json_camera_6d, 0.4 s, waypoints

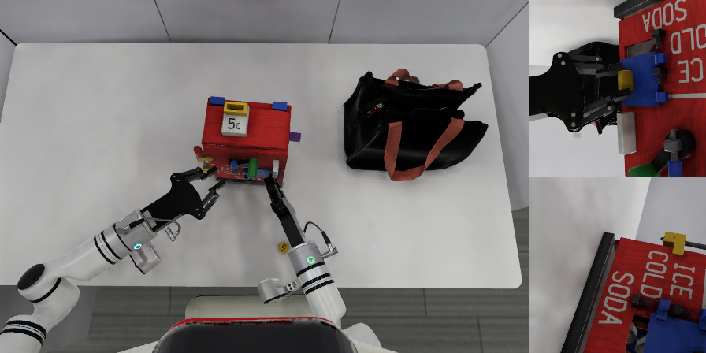R 17 18 785, -38 -84 38, -32 -27 -91, 26. L -88 5 685, 83 -54 16, -56 -81 15, 21. Camera 866, 0 -25 -97
{"right": {"position": [0.017, 0.018, 0.785], "rotation": [-0.871, 0.462, 0.164, -0.315, -0.272, -0.909], "gripper": 0.026}, "left": {"position": [-0.088, 0.005, 0.685], "rotation": [-0.049, 0.215, 0.975, -0.562, -0.813, 0.151], "gripper": 0.021}}

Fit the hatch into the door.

{"right": {"position": [0.017, 0.019, 0.789], "rotation": [-0.873, 0.462, 0.154, -0.309, -0.282, -0.908], "gripper": 0.000}, "left": {"position": [-0.089, 0.005, 0.684], "rotation": [-0.048, 0.215, 0.975, -0.563, -0.812, 0.152], "gripper": 0.021}}
